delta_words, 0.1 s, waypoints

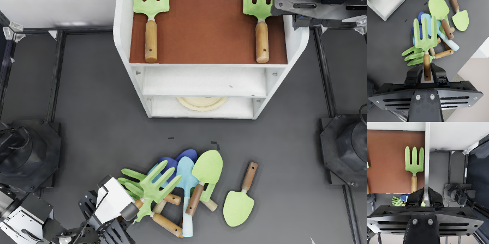R 191 395 304, 1 94 34, 100 0 -3, 11. L -144 689 2, 38 88 27, 69 -7 -72, 20. Camera 791, -2 95 31, 100 2 0

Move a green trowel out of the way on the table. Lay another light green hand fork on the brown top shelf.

R right 1 up 1 tipaway 0 close 11 L right 5 up 15 away 5 tipaway 0 close 20
